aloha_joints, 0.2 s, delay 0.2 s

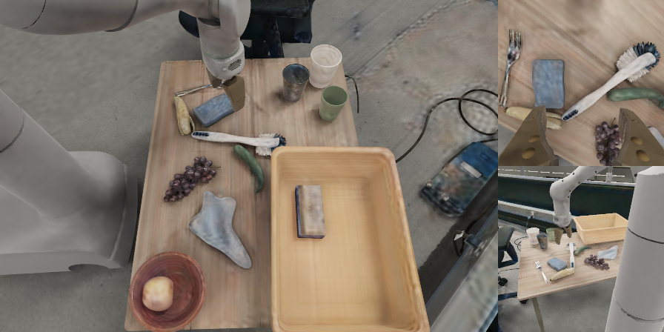R joints 25 28 30 100 -17 54 31, 515 107 147, 0 0 -100, 56 -83 0, 102. Camera 543 -423 774, 2 46 -89, 100 -6 -1
[0.438, 0.494, 0.531, 1.747, -0.301, 0.938, 0.538, 0.68]

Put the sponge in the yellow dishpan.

[0.529, 0.588, 0.607, 1.824, -0.442, 0.832, 0.816, 0.69]
